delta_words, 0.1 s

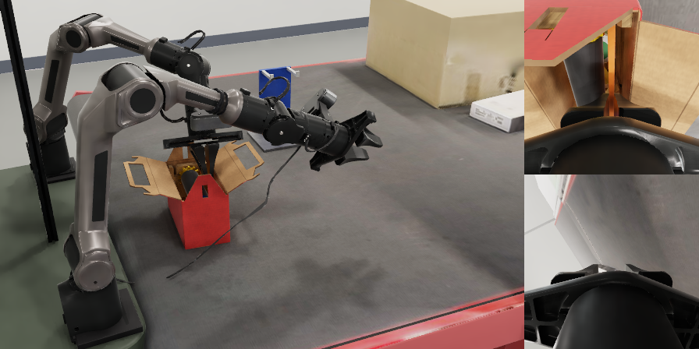R 199 488 1031, 82 45 35, -55 80 26, 33. L -114 579 1100, 12 89 -43, 96 1 29, 5. Camera 692, 0 47 88, 100 0 0

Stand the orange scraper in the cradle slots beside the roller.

R right 0 tipaway 0 close 1 L right 3 down 13 away 1 tipaway 1 close 5
